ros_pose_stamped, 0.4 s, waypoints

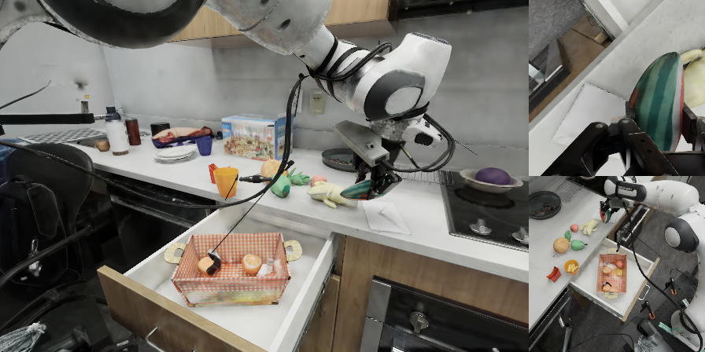R 758 -79 286, 18 28 -94, 37 87 33, 43. Camera 169 -334 556, 64 67 -36, 72 -69 -1
pose: {position: {x: 0.7584, y: -0.0789, z: 0.2857}, orientation: {x: 0.203, y: 0.964, z: 0.159, w: 0.057}}
gripper: {position: 0.0433}

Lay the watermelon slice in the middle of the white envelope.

pose: {position: {x: 0.8049, y: -0.1044, z: 0.2547}, orientation: {x: 0.223, y: 0.959, z: 0.160, w: 0.064}}
gripper: {position: 0.0033}
